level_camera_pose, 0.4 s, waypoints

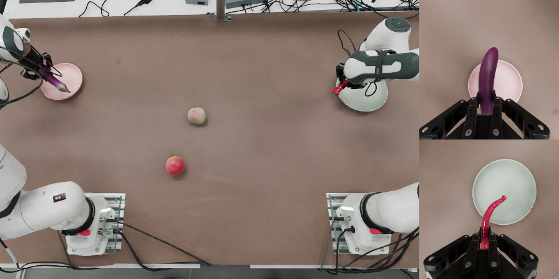R 536 958 543, 3 100 2, 66 0 -75, 18. L -753 959 611, -5 100 -2, 62 4 79, 34. Camera 1059, -3 95 30, 100 3 0
R634740386503600502566500425018 L312740403495600498562504579034

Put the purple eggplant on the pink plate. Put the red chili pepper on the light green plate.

R655744396500600500567500426000 L313739403500600499562501578000
